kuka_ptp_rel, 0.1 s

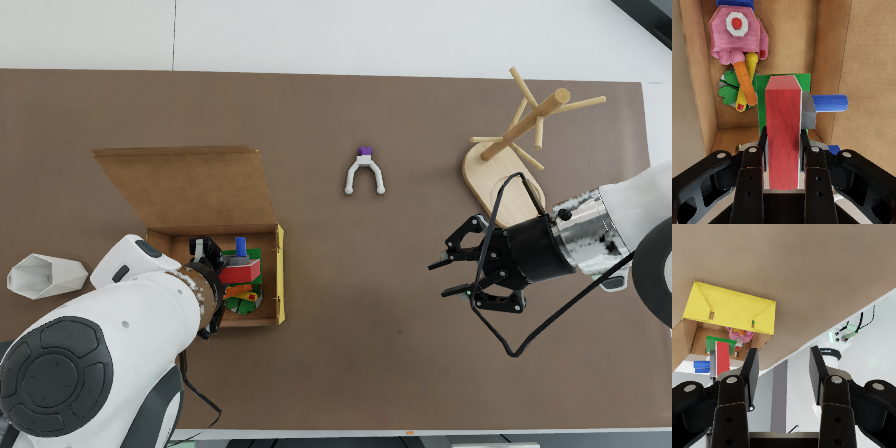R joints 13 -3 -7 -115 41 96 62, 461 -171 242, -27 64 -73, -91 -42 -3, 40. L joints 23 -24 -51 -129 -16 125 -110, 465 172 185, 20 0 -98, 98 7 19, 28. Camera 462 0 751, 15 -2 -99, 1 -100 2

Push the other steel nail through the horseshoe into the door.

L: PTP_REL {A1 0.02, A2 0.11, A3 -0.11, A4 -0.27, A5 0.00, A6 0.32, A7 -0.03}
L: GRIP(0.0)
